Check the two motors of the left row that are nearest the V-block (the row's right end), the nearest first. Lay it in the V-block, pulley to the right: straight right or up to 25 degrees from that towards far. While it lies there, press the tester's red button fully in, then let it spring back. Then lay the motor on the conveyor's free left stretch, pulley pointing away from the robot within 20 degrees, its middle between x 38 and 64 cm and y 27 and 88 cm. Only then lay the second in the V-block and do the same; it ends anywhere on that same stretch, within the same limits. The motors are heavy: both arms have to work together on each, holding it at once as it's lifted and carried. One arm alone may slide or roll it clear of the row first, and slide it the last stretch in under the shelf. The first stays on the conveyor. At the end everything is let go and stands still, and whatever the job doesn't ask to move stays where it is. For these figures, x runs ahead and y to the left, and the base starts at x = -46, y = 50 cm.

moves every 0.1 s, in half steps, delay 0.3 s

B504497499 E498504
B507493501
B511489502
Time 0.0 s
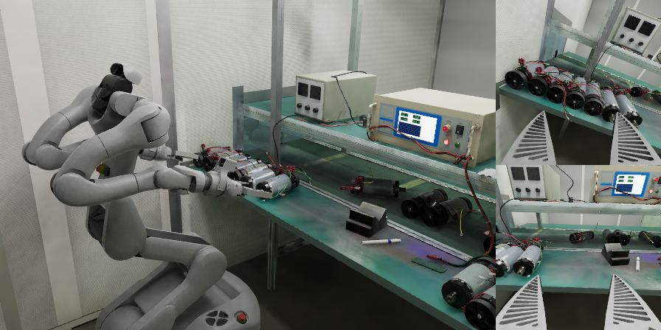C520 R511659624574536557562497421119e370618542 L434663724576538553565467432119e312619617 E500536

B513486502
B515485501
B515484502
B516484502
B516484502
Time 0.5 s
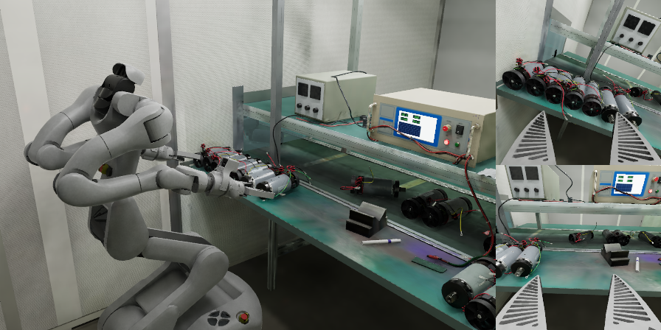C520 R513659623574536557562497421119e372618542 L437663724576538553565467432119e314619616 E500536

B516484502
B516484502
B516484503
B516484503
B516484503
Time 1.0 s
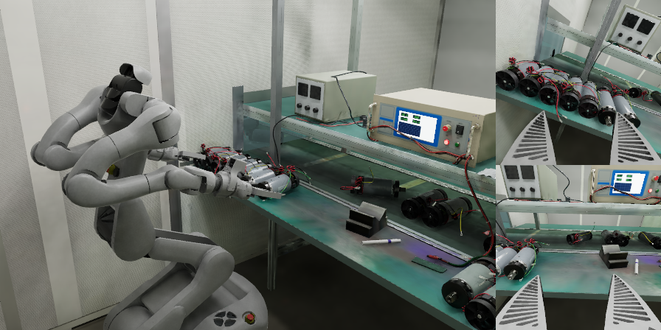C520 R520659623574536557562497422119e379618540 L442663723575538554565467432119e320619615 E500536

B516484502
B516484502
B516484502
B516483502
B515483502
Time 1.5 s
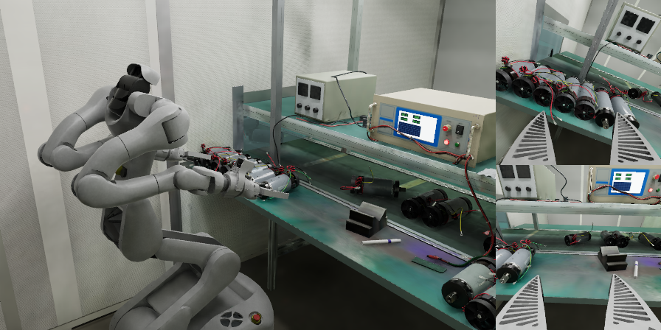C520 R526659623573536558563497422119e385618539 L448663722575538554566467432119e327619614 E500536

B515483503
B515484503
B516484503
B516484502
B516484502
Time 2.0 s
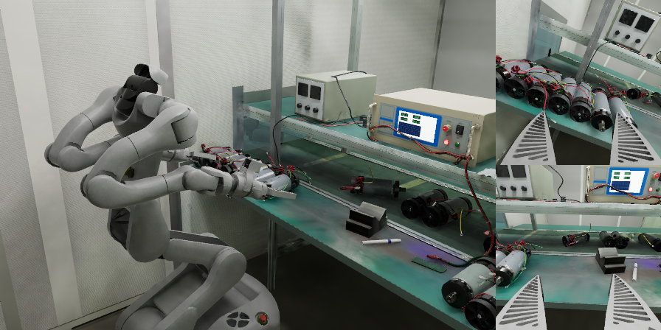C520 R532659622573536558563497422119e392618538 L454663721575538555566467433119e333619612 E500536

B516484502
B516484503
B516484503
B516484502
B516484502
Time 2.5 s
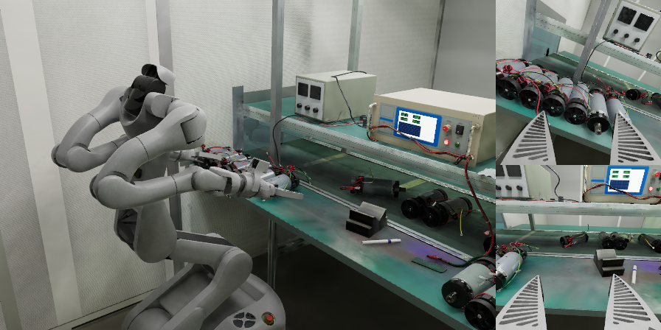C520 R539659622573536558563497423119e399618537 L460663721575538555566467433119e340619611 E500536

B516483502
B516483503
B516483503
B516484502
B516484502
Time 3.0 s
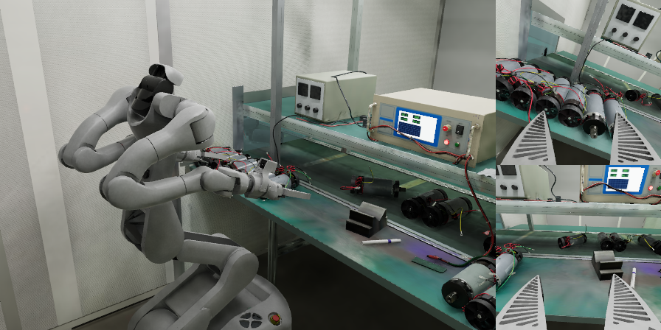C520 R545659622573536559564497423119e406618536 L466663720574538555567467433119e346619610 E500536

B516484502
B515484503
B515484503
B515484502
B516484502
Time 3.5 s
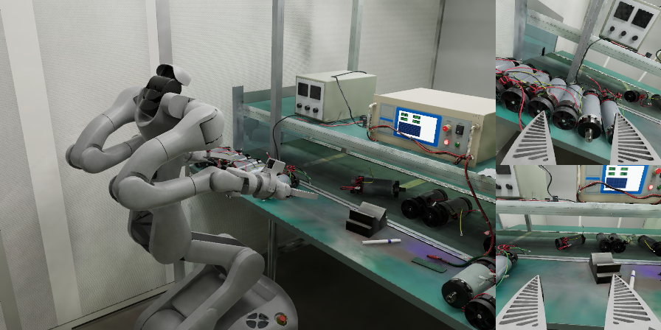C520 R552659621572536559564497423119e413618535 L472663719574538556567467434119e353619608 E500536

B516484502
B516483503
B516483503
B512487502
B509491501
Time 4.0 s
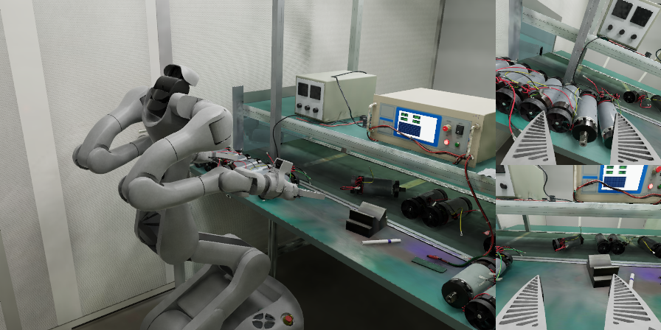C520 R558659621572536560565497424119e419618534 L478663719574538556567467434119e359619607 E500536

B506494501
hold
hold
hold
hold
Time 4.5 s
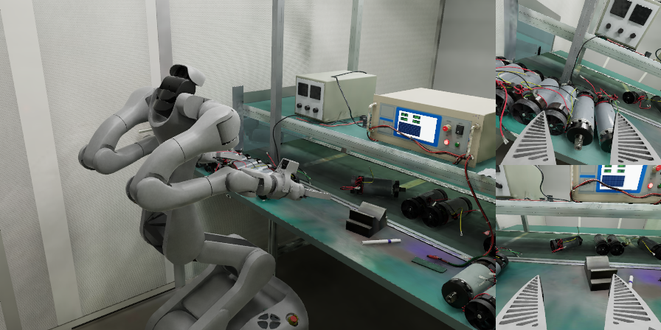C520 R562659621572536560565497424119e425619534 L482663718574538556567467434119e363620607 E500536

hold
R518502515497498510500 L519498508506514505500
R540506530495496519500 L538496516512528510500
R545496546496494520491 L558484517515536510500e478588627
R542490553496492520491e681674596 L560480516515538510500e482578644
R532490555496492520491e688634581 L557486516515538513500
R529492556501492514500e686582517 L557486516517536511500
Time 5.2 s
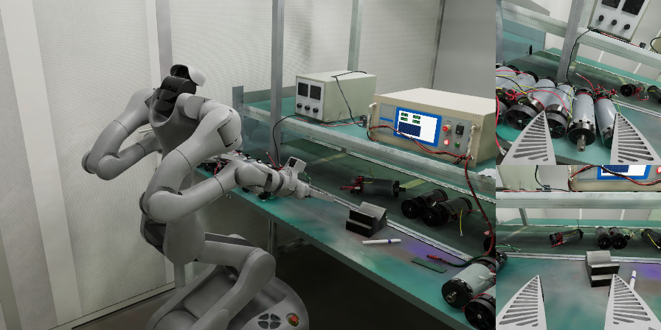C520 R567662623567545559566501425117e435632538 L485664720577540549561474425119e363627616 E500536

R523492532493496512500e695534457 L536488509511522506500
R516500531490496518495e717514455 L533492507508522506500
R512504536487494525495e742486434 L539496509511532509500
R505508544484494531493e773426376 L547494516515536513500e501490649
R504508545482494537500e795364345 L546494517517536514500
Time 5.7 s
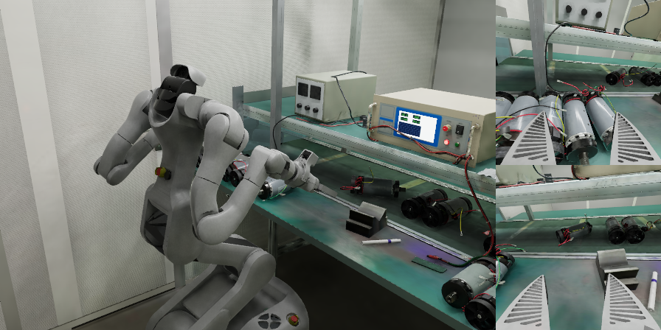C520 R571663635557553562569509428104e471655545 L496662724584543532541488410119e361640648 E500536

R490526544477496543493e794322357 L544496516517536514500
R485544534472500547495e771306400 L543496517515536513500
R477552530469502544493e734310450 L544494516515536513500
R479546532471502538495e695324491 L543496520518536513500
R482528534478504526494e650358520 L542496522518536513500
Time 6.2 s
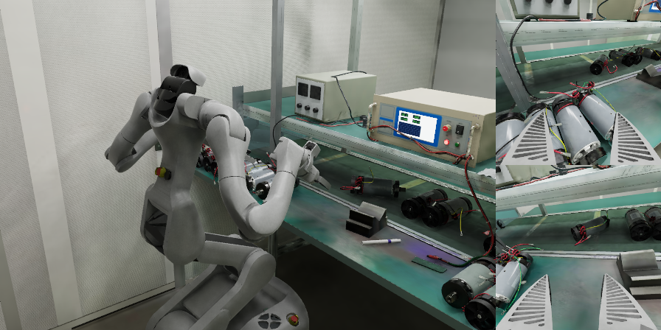C520 R567661649543561567574519436091e505646531 L506662727586551511513501401119e363635679 E500536

R495500540488502511500 L542496522518536513500
R481486551497498510494 L540494523518534513500
R473480561501498511500 L542494525517534511500
R471478559501498508495 L542492527517534511500
R470474561501498508500 L543488530519534511500
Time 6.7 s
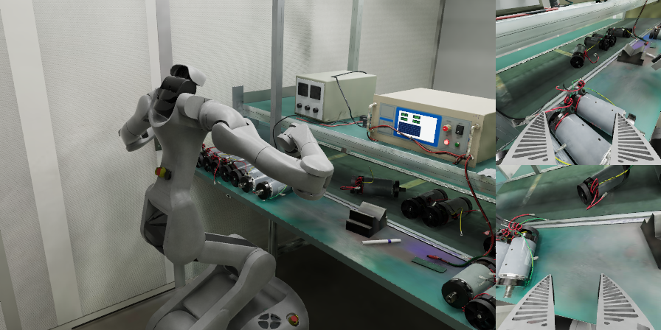C520 R554674658520582554569528433080e541618530 L517664730579560491480513403119e372621706 E500536

R469472562504498508495 L544484532521534509500
R468472567504498508500 L548480533519534508500
R477484540e528476539 L535472527512518502500
R478480542502500504500 L539472522512520502500
R455496541499498510500 L536502509514530509500e580470533
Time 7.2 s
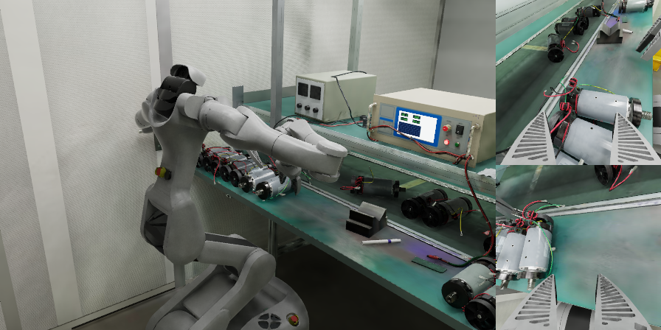C520 R541676668507586551566534434071e553612543 L525669732565572476448519416119e390606723 E500536

R442500548499498510495 L551492514515534507500e597464534
R439506545498498512495 L553484524518534507500
R467494533501498506500 L539482512510522503500
R468500526499498507500 L536490501507520501500
R458508522498498509500e512488536 L527510499508522506500e563462511
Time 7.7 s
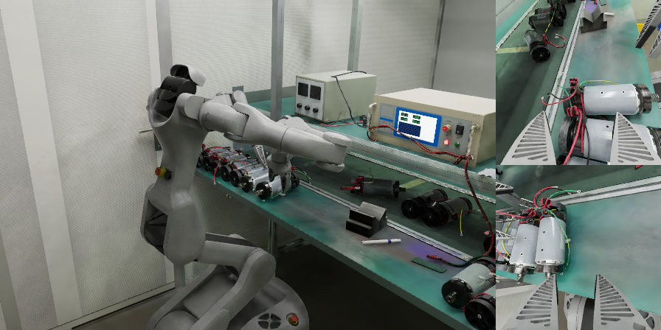C520 R530677677499587550565538434067e559609555 L533671736552580470428521434119e408601731 E500536

R457508524498498509500e512482539 L528506500508522506500e566448511
R482492521 L527480512507512501500
R486496517500500503495 L523486506506510499500
R478502513499500504495 L514506499506512502500
R475506511e510474522 L513506497505512504500
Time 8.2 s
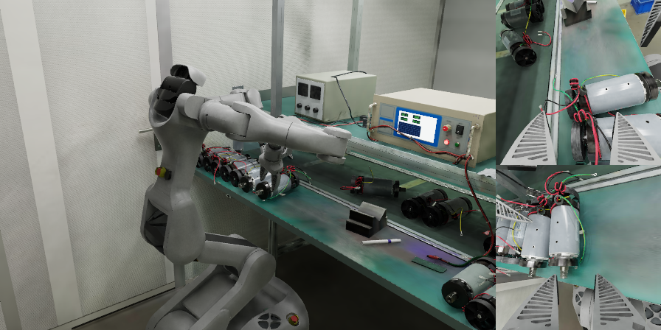C520 R521678683493587549564541435065e561607564 L539673737541585467417521449119e425594734 E500536

R479506506e513466519 L511502499503510503500e533472498
R493488518502500501500 L511496499503508500500
R490494512 L513494500503506500500
R489502507 L508502496503506503500
R488502505500500503500e508470512 L505506497503506503500e525472498
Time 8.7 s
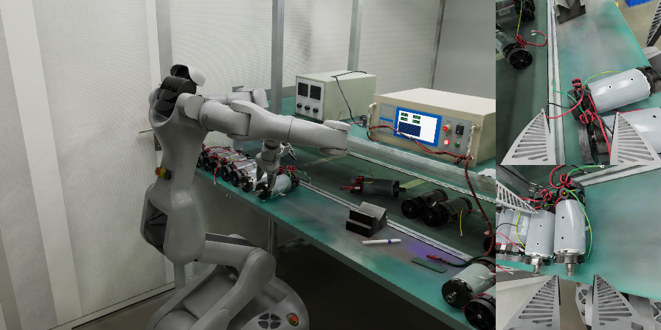C520 R517679686491587548563542435060e563603569 L542675737537587467412520456119e433589734 E500536

R489504504e510462513 L505504497502508501500e525468498
R500490513 L512488507
R498494509 L509492502
R494500501e502490504 L501500496
L501500496
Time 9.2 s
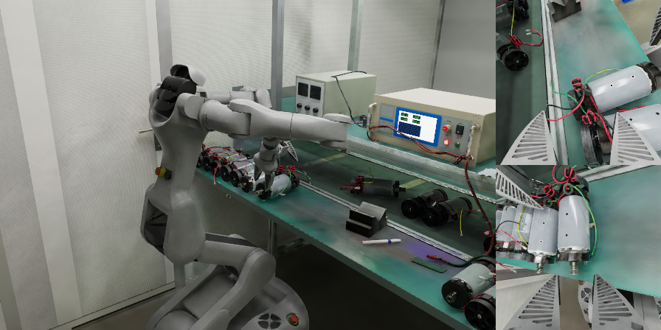C520 R514679687490587548563543435060e564599571 L543676738534588467410520461119e437585733 E500536

R499496502 L501500496
L501500496
hold
hold
hold
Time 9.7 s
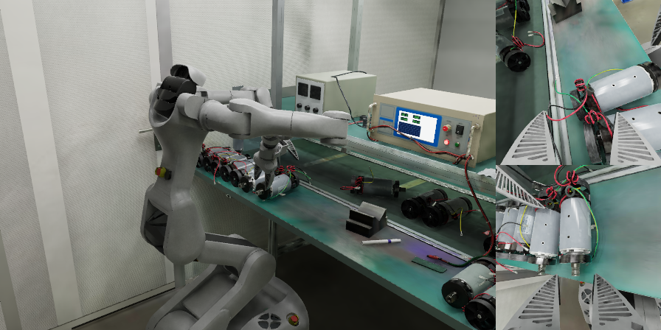C520 R514679688490587548563543435060e565597572 L544675738534588467410520461119e438584733 E500536

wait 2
R494526513499500502500
R488554527
R492544519
R490540518499500502489e500502528
R493550528499500502489e496502536
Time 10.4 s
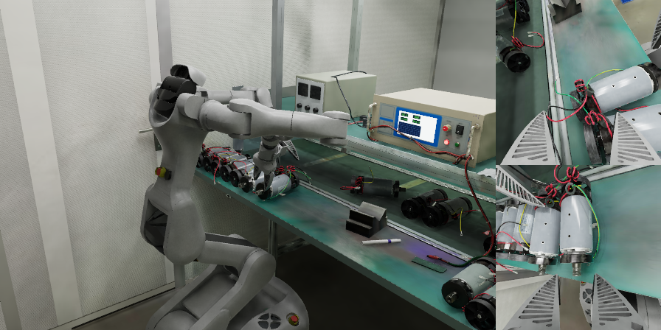C520 R513682689489587548562544435060e565598574 L544675738534588467410520462119e439584733 E500536

R498540530500500500490
R496532520500500500495
R498520509500500500474
R499508504501500498478
R502504501501500498492
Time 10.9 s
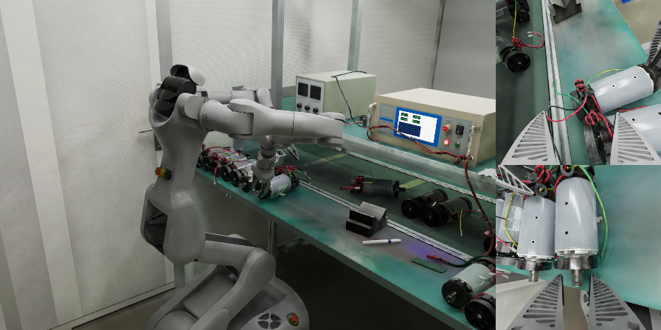C520 R511692695488587547561544434045e564601582 L544675738534588467410520462119e439584733 E500536

hold
Re502494501
Re502494501
R503500500500500500488
R503500500500500500487
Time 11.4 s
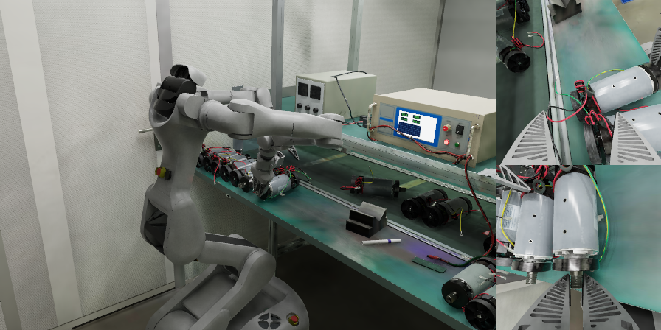C520 R511694696488587547561544434021e563602583 L544675737534588467410520462119e439584733 E500536

R503500500500500500488
hold
hold
hold
hold
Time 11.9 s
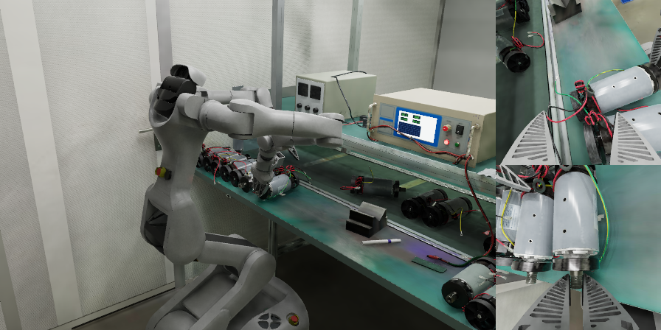C520 R511694696488587547561544435021e563601583 L544675737534588467410520462119e439584733 E500536

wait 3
R505492497496498502490
R509484495493496505490
R524478486493486505490
R535476477495478506490
R547480469496470502490
R554488467500466497490
R558492468501466496490
R560490472501466496490
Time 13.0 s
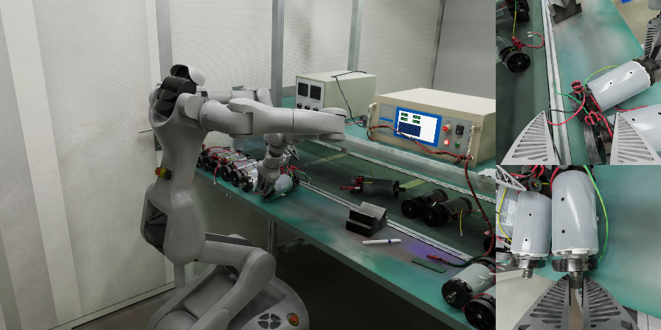C520 R516692691479589540567543439021e565596581 L544675737534588467410520462119e439584733 E500536

R560490477499466494490
R561492480499466492490
R561492486501468490490
R560490490499468492490e497500529
R559490495501468490490e496500536
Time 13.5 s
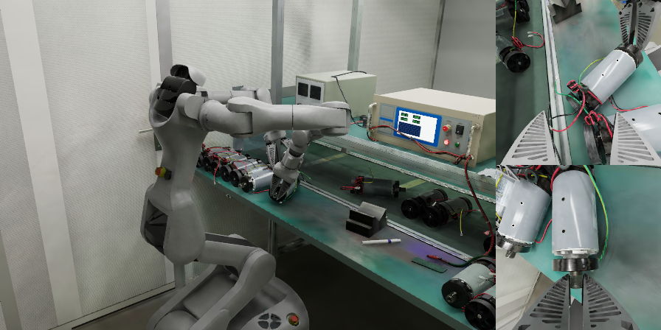C520 R530692682472591531584539462021e566591580 L544675737534588467410520462119e439584733 E500536

R554496495501468490490
R552494500501468490490
R551492504501468490490
R549492507502470488490
R549490510503470487490e499464520
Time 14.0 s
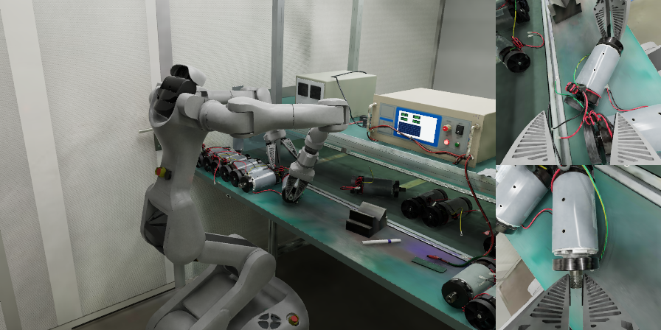C520 R546692678473594522595530489021e565590587 L544675737534588467410520462119e439584733 E500536

R549490513506470487490e500462516
R546484517506472487490
R528486516505480491490
R521490515504484493490
R521492515504484493490
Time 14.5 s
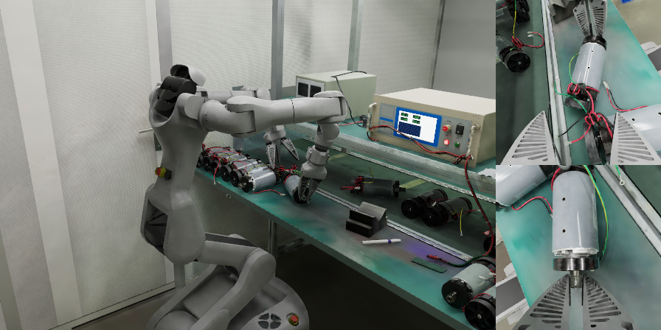C520 R560692678478596516597519515021e564586593 L544675738534588467410520462119e439584733 E500536

R518490515505486494490
R514490514505488494490
R510490513504490495490
R508490512503492497490
R508492512504492498490
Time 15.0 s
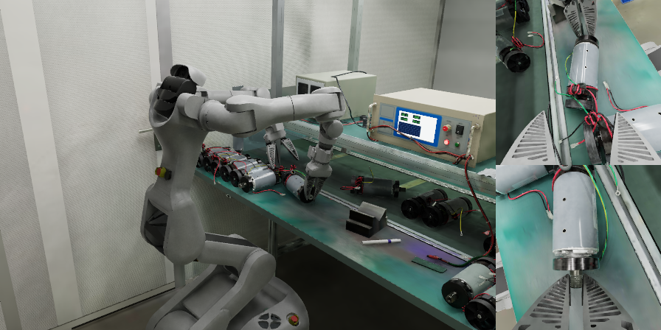C520 R566692680483597516595512528021e564583594 L544675738534588467410520462119e439584733 E500536

R508492512505492497490
R508492512504492495490
R505490512503492497490
R502490510
R499492510
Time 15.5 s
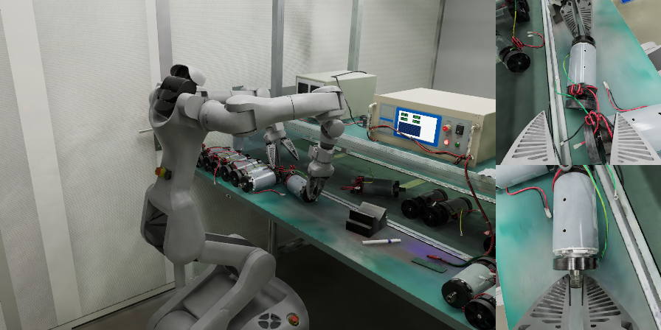C520 R569692681485597516594509534021e564582594 L544675738534588467410520462119e439584733 E500536

R498492509
R498492509
R498492509
R498494509
R498496506
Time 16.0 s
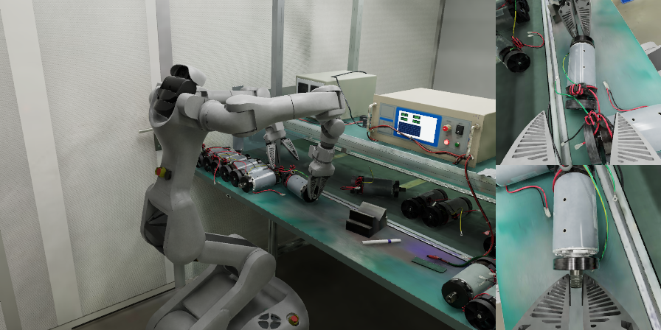C520 R569692681485598516593508536021e564582594 L544675738534588467410520462119e439584733 E500536

R498496506
R498496506
R498496506 L508528491
R498496506 L515556482
R498496506 L510550485
R498496506 L511550483497502500500e528508492
R498496506 L517562483e537512487
R498496506 L517536488
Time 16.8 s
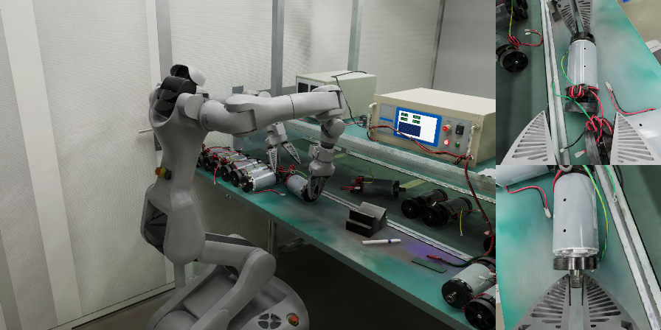C520 R570692681485598516593508536021e564582594 L546681735534588467410520462119e441586732 E500536

R498496506 L516538484498500499500
R498496506 L518556481
R498496506 L515556479
R498496506 L513544482
R498496506 L505524491499500502484e518502491
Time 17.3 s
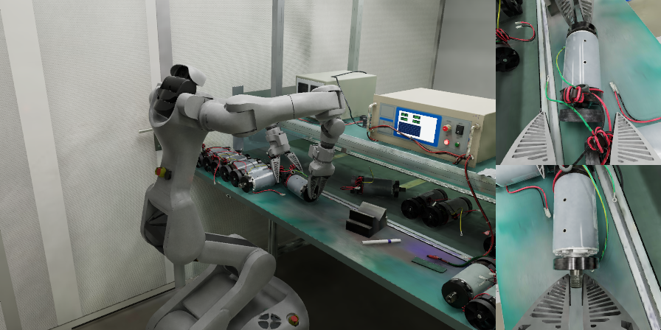C520 R570692681485598516593508536021e564582594 L550692732534587465410520462119e447589730 E500536

R498496506 L501512496499500502484e511496496
R500500500 L500500500 B500500500
L500500500500500500508
L498506499500500500508
L498504499500500500505
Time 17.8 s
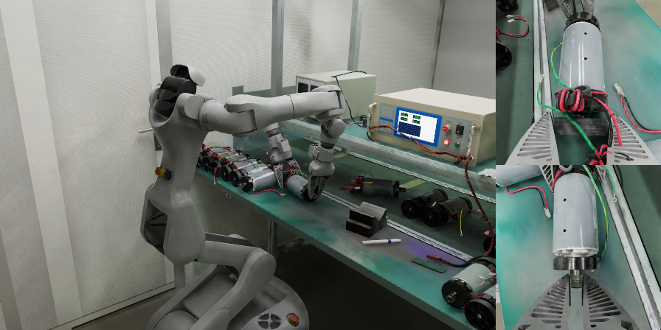C520 R570692681485598516593508536021e564582594 L552698729534587464410520462103e451592728 E500536

hold
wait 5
R499498502 L502500501500500500494
R500496503500500497490 L502502501500498500494
R500496503 L501502498500500500482
R499494504 L500504500498500499486
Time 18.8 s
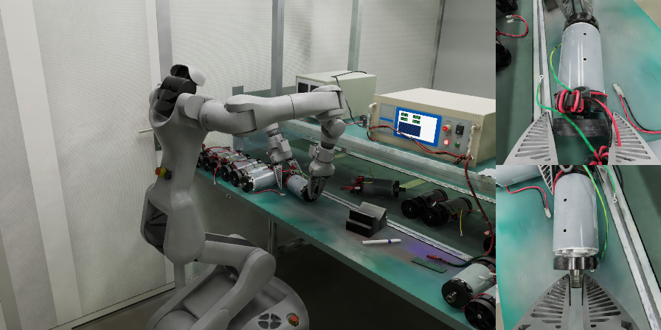C520 R570692681485597517593508536021e564582594 L552698729534587464410520462108e451593728 E500536

R499494504 L501504498498500499460
R499494504 L501506498500500500460e507490498
R501484506503502500490 L501496498503500500460e502480501
R501474506504500501490 L503482500504500501490
R508456499506498502490 L505458491507496501490
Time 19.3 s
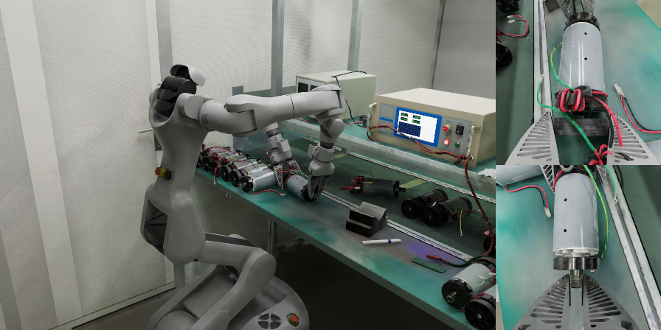C520 R570691681487598516593507537021e564581594 L552698729535586463410520461103e451592728 E500536

R520446491508496499490 L513432482508494499490
R539446478509492495490 L527422465509492495490
R549452466508490494490 L534428453508490494490
R542460468505490494490 L531440453506492492490
R545466465505490491490 L531450447506492492490
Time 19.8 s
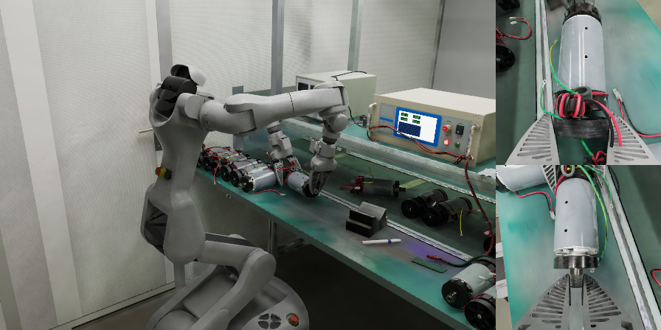C520 R571684679485597519592506539021e565577588 L552693727534589470411520459103e447587731 E500536

R553470458503490490490e499496448 L534454440505490491490
R550474458502490491490e500500450 L533458439504490493490
R547480459504492493490 L533464439505490491490
R551480451503490490490 L535466430505490491490
R548480454502492491490 L534466434504492493490
